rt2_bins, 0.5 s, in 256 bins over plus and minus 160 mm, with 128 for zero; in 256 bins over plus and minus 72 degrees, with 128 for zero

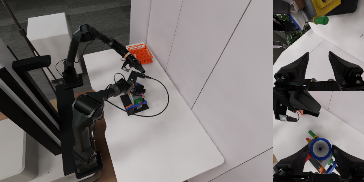R 368 -3 168, 46 47 -75, 71 -71 -1, 72. L 456 103 178, 39 -86 -32, 41 48 -78, 60. Camera 134 -627 959, 22 58 -78, 93 -36 0

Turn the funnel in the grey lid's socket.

0 109 110 158 128 128 128 67 128 128 128 128 128 128 99
